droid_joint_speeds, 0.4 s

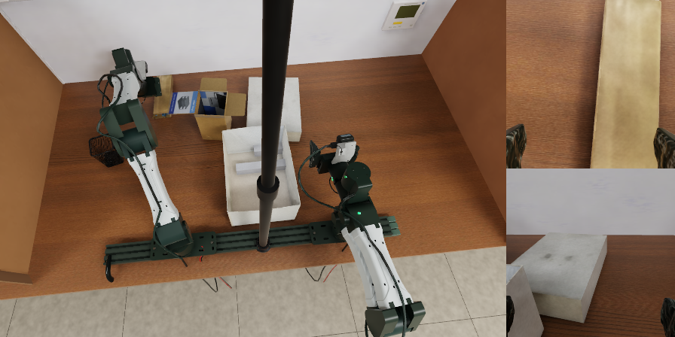R joints 6 0 0 -5 0 4, 240 -217 188, 99 12 -8, 12 -99 -5, 93. L joints 14 140 122 -38 5 10, 593 390 98, 57 5 -82, 7 -100 -2, 84. Camera -190 34 890, 46 -3 -89, -9 -100 -2

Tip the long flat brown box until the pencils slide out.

[0.00, 0.00, 0.00, 0.00, 0.00, 0.00, 0.00, -0.04, 0.10, 0.12, 0.04, 0.01, 0.00, 0.10]
